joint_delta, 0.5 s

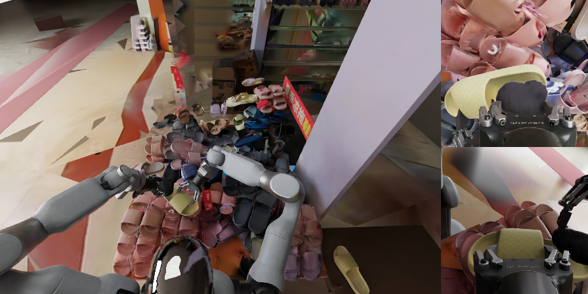R joints -128 -69 90 80 67 23 -68, 414 84 375, -37 62 -69, 60 73 33, 78. L joints 76 49 -41 -115 79 -25 -28, 475 161 411, 41 -43 -80, 85 51 16, 72. Camera -101 -65 1274, 70 -5 -71, -4 -100 3

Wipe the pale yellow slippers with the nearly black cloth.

R506495492498506510500473 L509500495505514514488474
